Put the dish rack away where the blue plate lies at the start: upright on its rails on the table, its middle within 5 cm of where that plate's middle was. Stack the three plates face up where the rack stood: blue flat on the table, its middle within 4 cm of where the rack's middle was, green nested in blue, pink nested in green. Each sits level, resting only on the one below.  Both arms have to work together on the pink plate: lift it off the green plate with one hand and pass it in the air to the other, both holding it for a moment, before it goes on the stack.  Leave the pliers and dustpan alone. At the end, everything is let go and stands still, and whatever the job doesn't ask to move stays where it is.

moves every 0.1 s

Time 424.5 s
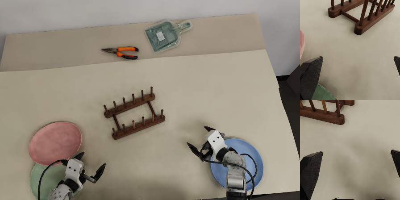C567 R543742319442543569577502564084e562720242 L452744301548542577587486454084e432728220

R508499495500504502460
R517499491500508504460
R536495482500516508460
R548490477501522512478
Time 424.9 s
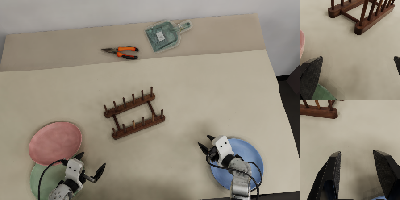C567 R549744315446543573582505557039e563721238 L452744301548542577587486454084e432728220

R558489472501527515490
R562488471501528515500
R565490469501529515500
R566493468501530515500
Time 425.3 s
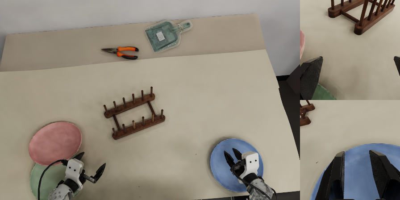C567 R573742303470537588595523523030e563720226 L452744301548542577587486454084e432728220

R567498466500531516500
R567501465500530516500
R563504466500528515500
R558505467499526514500
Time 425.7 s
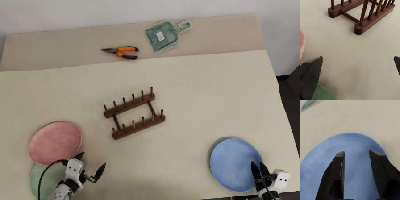C567 R595743293495534594591540490030e563720222 L452744301548542577587486454084e432728220

R544503474499520510500
R532502480499514507500
R517500489500507504500
R509498494500503501500
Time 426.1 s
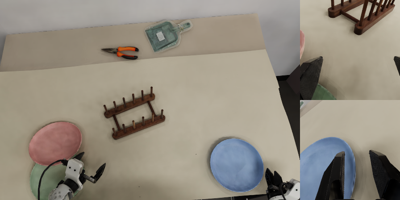C567 R605744288507535593585547476030e565718223 L452744301548542577587486454084e432728220

R503498497
R502497498
R502497498
R502498498
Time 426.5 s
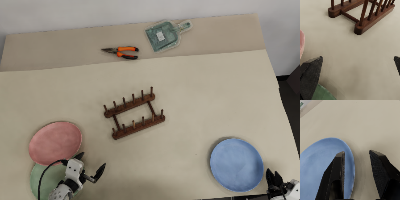C567 R605744288507535593585547476030e565718223 L452744301548542577587486454084e432728220

R501498499
hold
hold
hold
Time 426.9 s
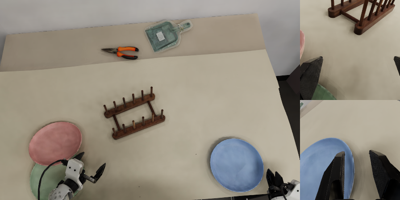C567 R605744287507535593585547476030e565718223 L452744301548542577587486454084e432728220

hold
R496508505
R491516510
R488525515
R488531515
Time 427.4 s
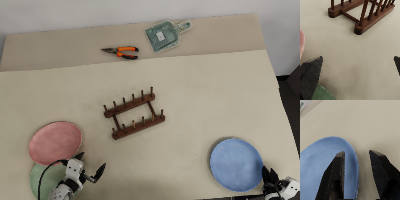C567 R603748291507534594585548476030e563720225 L452744301548542577587486454084e432728220

R492525511
R494519506
R495512502498500500470
R496508501498500501470
